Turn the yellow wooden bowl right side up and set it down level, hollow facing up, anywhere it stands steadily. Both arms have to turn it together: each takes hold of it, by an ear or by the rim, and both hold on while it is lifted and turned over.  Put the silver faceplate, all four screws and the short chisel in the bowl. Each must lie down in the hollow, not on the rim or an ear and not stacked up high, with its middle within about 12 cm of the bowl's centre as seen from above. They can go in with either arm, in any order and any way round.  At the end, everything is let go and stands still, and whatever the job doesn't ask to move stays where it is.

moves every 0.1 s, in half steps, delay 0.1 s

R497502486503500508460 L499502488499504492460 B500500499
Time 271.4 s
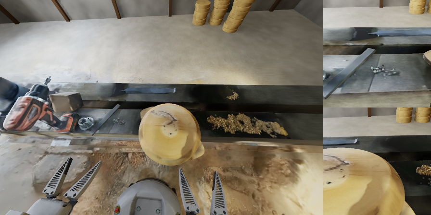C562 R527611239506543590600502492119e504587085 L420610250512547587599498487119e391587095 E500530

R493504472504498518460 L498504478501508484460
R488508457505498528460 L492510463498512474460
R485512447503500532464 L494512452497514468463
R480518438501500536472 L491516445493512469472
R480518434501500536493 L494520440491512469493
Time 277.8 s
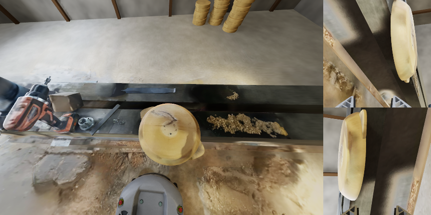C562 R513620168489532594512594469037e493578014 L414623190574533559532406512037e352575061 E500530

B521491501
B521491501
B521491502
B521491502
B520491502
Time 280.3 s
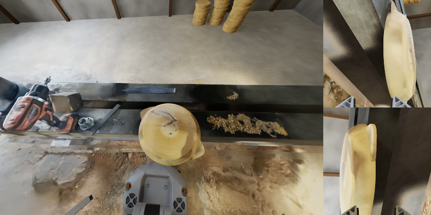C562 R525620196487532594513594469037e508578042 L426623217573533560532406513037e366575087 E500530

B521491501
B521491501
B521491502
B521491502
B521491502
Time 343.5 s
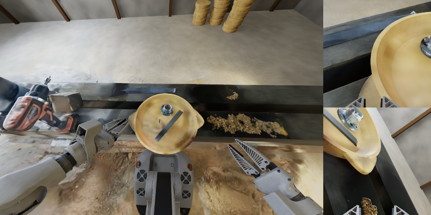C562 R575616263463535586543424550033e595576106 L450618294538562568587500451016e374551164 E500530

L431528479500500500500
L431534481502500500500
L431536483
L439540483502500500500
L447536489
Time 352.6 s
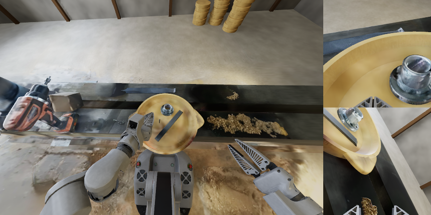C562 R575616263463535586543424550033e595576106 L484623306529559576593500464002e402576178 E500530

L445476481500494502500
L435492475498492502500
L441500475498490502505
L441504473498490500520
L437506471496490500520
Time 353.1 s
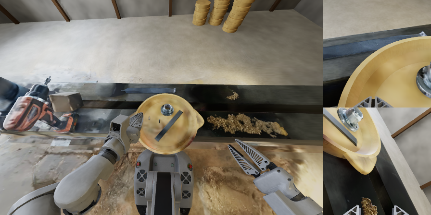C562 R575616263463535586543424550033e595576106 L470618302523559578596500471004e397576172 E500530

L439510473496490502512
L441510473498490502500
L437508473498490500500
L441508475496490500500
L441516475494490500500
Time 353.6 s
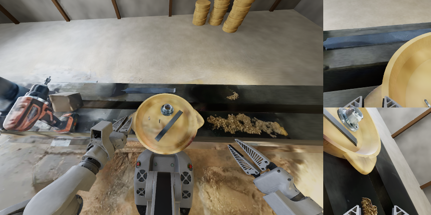C562 R575616263463535586543424550033e595576106 L453618297515560578598500481019e392576163 E500530

L439526473492490502500
L443526475492492502500
L455532478490494500500
L463536482490494500500
L467536486490494502500
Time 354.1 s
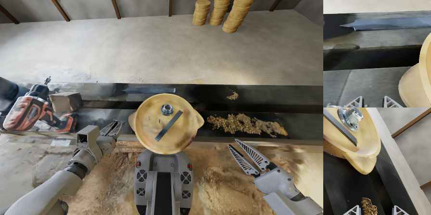C562 R575616263463535586543424550033e595576106 L440623292509565575599500488019e389575158 E500530

L473528489492496502500
L482520493
L486514495496498500500e486486501
L486516495e486486503
L486512499496498500500
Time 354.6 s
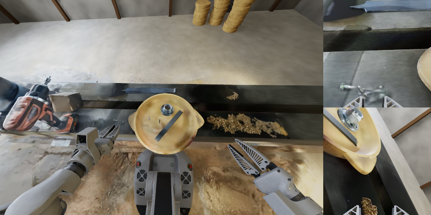C562 R575616263463535586543424550033e595576106 L435629290507569572600500491019e388575157 E500530

L490510496
L490508496496498500500
L490510496
L492510496
L494506498
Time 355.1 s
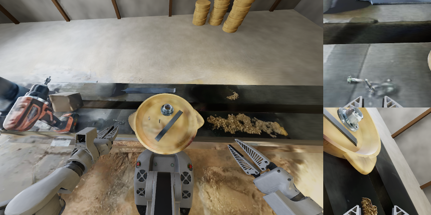C562 R575616263463535586543424550033e595576106 L432632289506571570600500492019e387573158 E500530

L494504500e494492504
L496500500e494492506
hold
hold
hold
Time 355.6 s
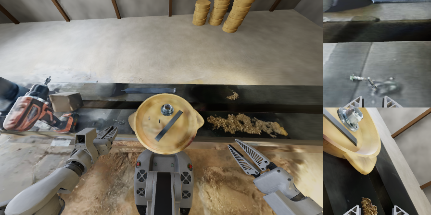C562 R575616263463535586543424550033e595576106 L431632289505571570600500492019e386573158 E500530

hold
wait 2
L500502508498494500500
L501502516498488500500
L503500526500482500500
L506500532500478498500
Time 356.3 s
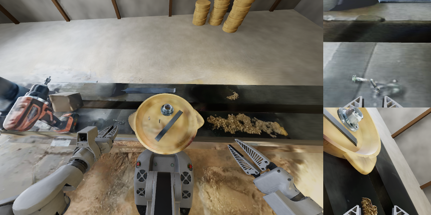C562 R575616263463535586543424550033e595576106 L431633291501572570600501498019e390575160 E500530

L506498536500476498500
L506496538500476498500
L506502534500480500500
L503508528502484500500e559528517
L501512516502492500500e546526502
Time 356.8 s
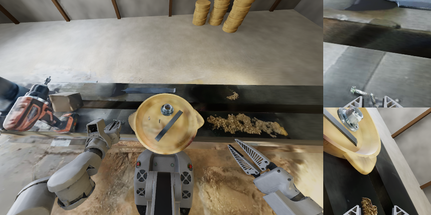C562 R575616263463535586543424550033e595576106 L431634298488572568599501517019e401581168 E500530

L510518502
L504516498
L496510498
L498506500e522514493
L498506500e528516493
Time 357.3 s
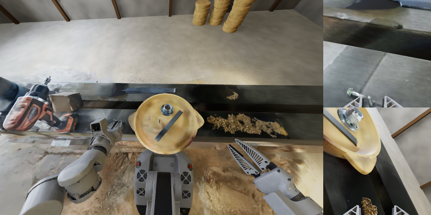C562 R575616263463535586543424550033e595576106 L431637300487572568598500519019e407584168 E500530

L508506496
L504502498
L498500500500500500495
L498500500500500500495
L498502500500500500492
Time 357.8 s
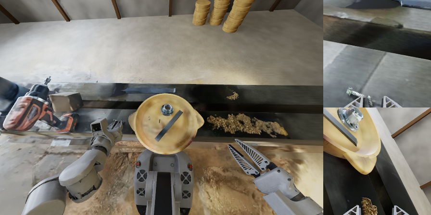C562 R575616263463535586543424550033e595576106 L432637300487572568598500519016e410585167 E500530

L498502498500500500494
L496500498500500500495
L496500500500500500495
L498500500500500500495
L498500500500500502495
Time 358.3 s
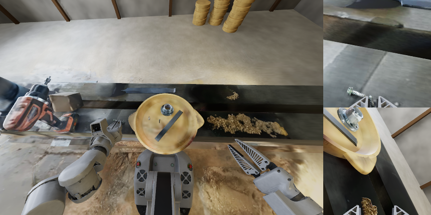C562 R575616263463535586543424550033e595576106 L432637299487572568598499519007e410586167 E500530

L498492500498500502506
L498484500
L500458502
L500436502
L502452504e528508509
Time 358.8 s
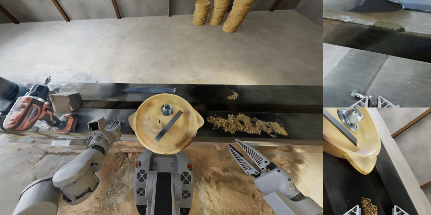C562 R575616263463535586543424550033e595576106 L431633299486573567598501520007e411586168 E500530

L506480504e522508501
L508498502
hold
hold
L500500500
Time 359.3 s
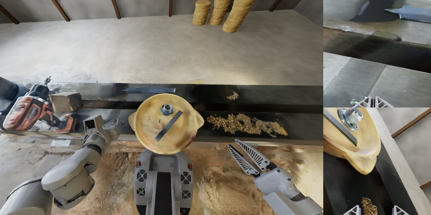C562 R575616263463535586543424550033e595576106 L432628299487572568598500519001e415587169 E500530

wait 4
L502504494500492500525
L505510488500482500525
L509514486502478498515
L513514485502482496500
L513512485500484498500e569516487
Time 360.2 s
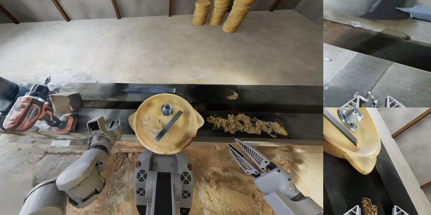C562 R575616263463535586543424550033e595576106 L432630298479572566595501530025e423589168 E500530

L509510488500484498500e566512491
L515510489500486496500
L510512490500486498500
L506510490500488500500
L508508494
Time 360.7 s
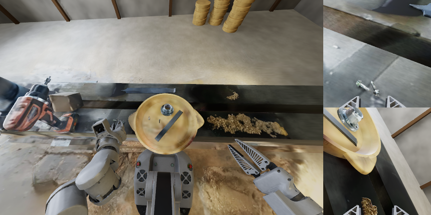C562 R575616263463535586543424550033e595576106 L433632295471572563591500542026e435592166 E500530

L502504496e516502495
Le512500497
hold
hold
hold
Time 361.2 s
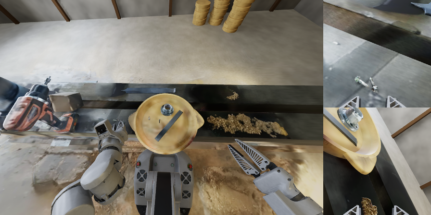C562 R575616263463535586543424550033e595576106 L434632295470572563590500543026e439592165 E500530

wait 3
L498500504500498498500
L494502510500496498500
L497500512500494500500
L495496514500494500500e535494510
L497496514502494500500e539492510
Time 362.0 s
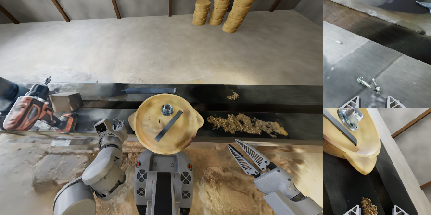C562 R575616263463535586543424550033e595576106 L432633296468572561589500546026e440591166 E500530

L509500514500496498500
L503500514500494498500
L495496514502494500500
L495496514502494500500
L495496514500494500500e523492513
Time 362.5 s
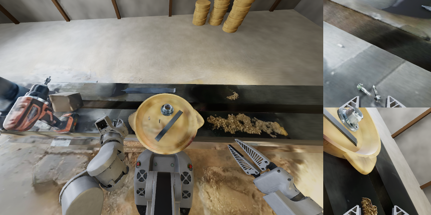C562 R575616263463535586543424550033e595576106 L432634298465572560587500550026e445590169 E500530

L495496514500494500500e527490515
L507496514502496498500
L501498514502494498500
L495498514502492498500
L495496514500494500500
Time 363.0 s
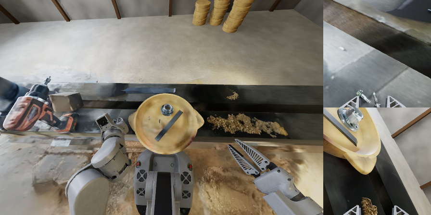C562 R575616263463535586543424550033e595576106 L430634301463572558584500554026e449588172 E500530

L497498514500496500500
L495502514502494500500
L494502510
L498506506
L498508504e510496502
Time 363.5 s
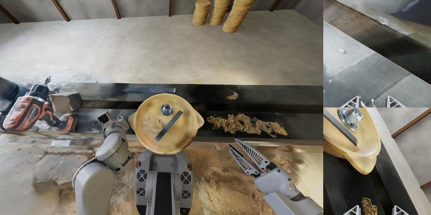C562 R575616263463535586543424550033e595576106 L429635303461572557582500557026e449587174 E500530

L498508504e510496502
L504504504
L502502504
hold
L500500502
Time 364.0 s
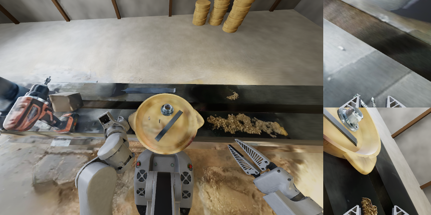C562 R575616263463535586543424550033e595576106 L429637303460572557582500558026e451587174 E500530

L498500502
L498502502
hold
L498502500
L500502500
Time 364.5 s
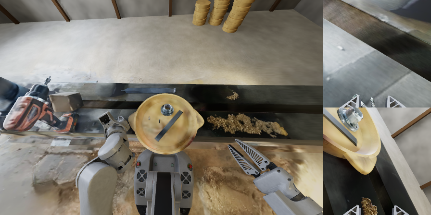C562 R575616263463535586543424550033e595576106 L429637304461572557582499558026e450587174 E500530

L500504500
L500500500
hold
L500498498
L502498498
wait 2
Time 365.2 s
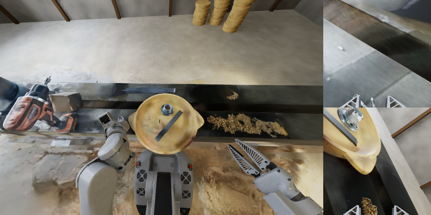C562 R575616263463535586543424550033e595576106 L429637304460572557582499558026e451587174 E500530

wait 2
L500498500500500500495
L498500502500500500495
L500500502500500500495
L500500502500500500495
L500498502500500500495
L500498502500500500495
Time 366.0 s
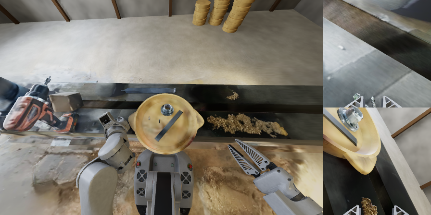C562 R575616263463535586543424550033e595576106 L429637303460572557582500558016e451587174 E500530

L500498502500500500495
L500498502500500500495
hold
hold
hold
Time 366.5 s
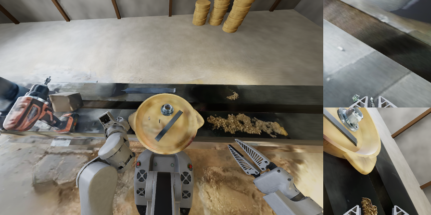C562 R575616263463535586543424550033e595576106 L429637304460572557582500558007e451586174 E500530

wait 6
L500496500
L500490500
L500484500
L500474500
L500466502
L502476502
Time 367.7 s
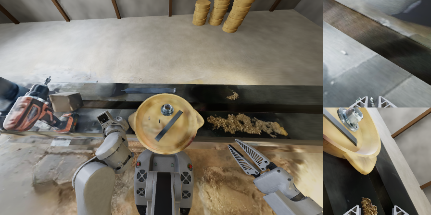C562 R575616263463535586543424550033e595576106 L429634303460572556582500558007e451586175 E500530

L504490504
L504498502
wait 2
L508484500502508498500
L512468499502516500500
L518456495502526500500
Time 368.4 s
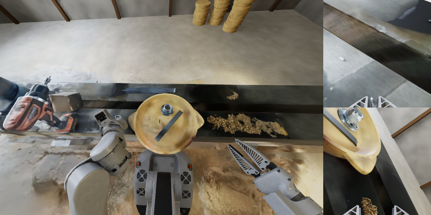C562 R575616263463535586543424550033e595576106 L430629304462572558584499555007e450586175 E500530

L524452493502534500500
L528460491502538502500
L532470490500538502500
L535486488500538502500
L525494489502536506500
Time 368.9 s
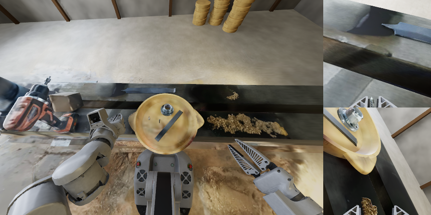C562 R575616263463535586543424550033e595576106 L440620303484571568596497526007e439588173 E500530

L519502485502536506500
L531502486500536504500
L541502486500534504500
L557500483502532504500
L547500486502524502500
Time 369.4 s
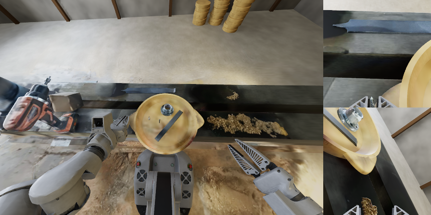C562 R575616263463535586543424550033e595576106 L452619299505570571600499495007e416586172 E500530

L551502486500518500500
L563500485500516500500
L571496485500516500500e485486513
L569496487502516500500e479482517
L560496491502514502500
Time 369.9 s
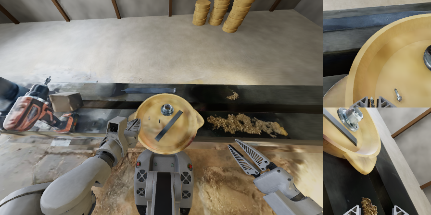C562 R575616263463535586543424550033e595576106 L468620295516571569598499478007e412583174 E500530

L564496489500514500500
L567504487500516498500
L569516485500516498500e479478517
L556518491502512500500e473476519
L522508501502506502500
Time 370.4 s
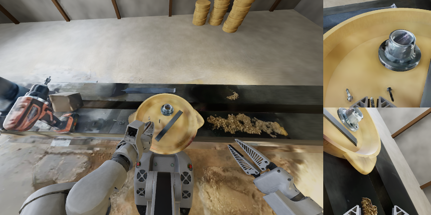C562 R575616263463535586543424550033e595576106 L485622291526571566594499465007e410580177 E500530

L506516504
L508528500
L506532500500502500500e480488501
L506528498e478484503
L500520502
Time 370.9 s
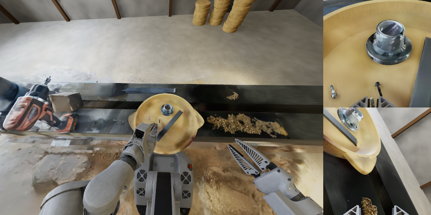C562 R575616263463535586543424550033e595576106 L488628290527571566593500462007e407578179 E500530

L502510502
L500510502
L500512502
L500514500
L500516498e488492501
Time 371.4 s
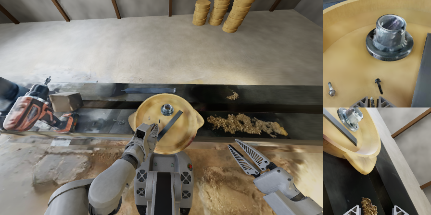C562 R575616263463535586543424550033e595576106 L489631291527570566592500462007e405576179 E500530

L500516498e486492501
L496506502
L498500502502500498513
L502500502500500498513
L502500500500500500509
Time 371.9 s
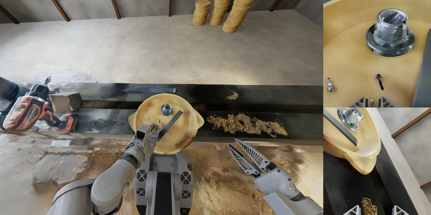C562 R575616263463535586543424550033e595576106 L488633291527570566593500462015e403575179 E500530

hold
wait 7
L498496500
L498490502
L498486502
L496488506
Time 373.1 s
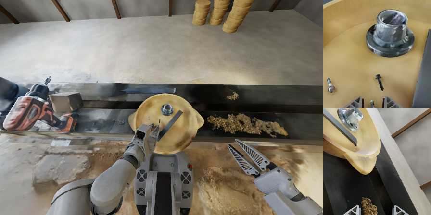C562 R575616263463535586543424550033e595576106 L488632291527570566592500462020e404575180 E500530

L494492508500496500500
L492494510
L492498510500496500500
L490500510500496500500
L491500512500494498500
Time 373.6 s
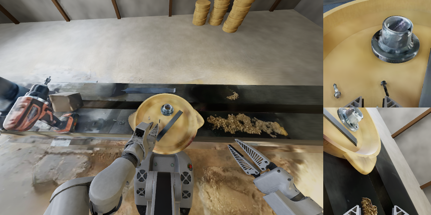C562 R575616263463535586543424550033e595576106 L487631293525570566593500464020e404575181 E500530

L489498515
L489498515500496500500
L491498514500494500500
L491498514
L491500512500496498500
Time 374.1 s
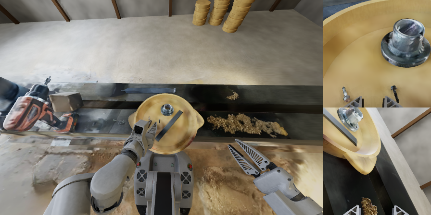C562 R575616263463535586543424550033e595576106 L485631295523570567595500467020e405575181 E500530

L489498515500494500500
L491498514
L493498514500496500500
L489500513500496498500
L489500513500494498500
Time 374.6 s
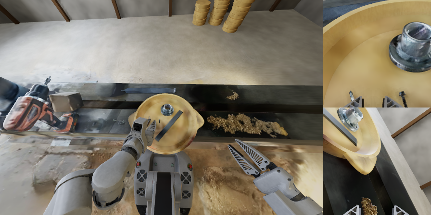C562 R575616263463535586543424550033e595576106 L483631298521571568596500470020e407575182 E500530

L489500515
L491500514500494500500
L489496515
L489496515502494500500
L489498515
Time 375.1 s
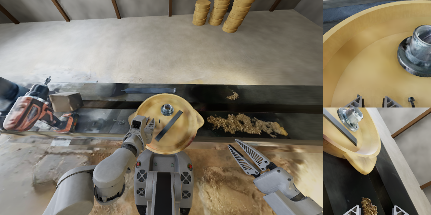C562 R575616263463535586543424550033e595576106 L481631300519571568597500474020e408575183 E500530

L489502515500494500500
L489502515
L491502514500496500500
L493504512e510508496
L494508508e510510494
